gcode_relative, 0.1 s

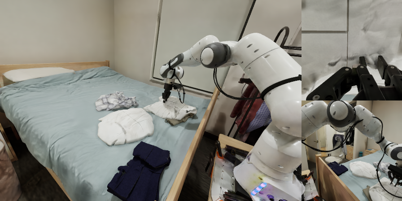R 610 -396 96, 0 11 -99, 1 99 11, 26. Camera 226 506 519, 47 -79 -41, -83 -55 12

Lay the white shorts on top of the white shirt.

G91 G1 X-0.3 Y0.3 Z1.6 A0.0 B0.0 C0.0 S0.0
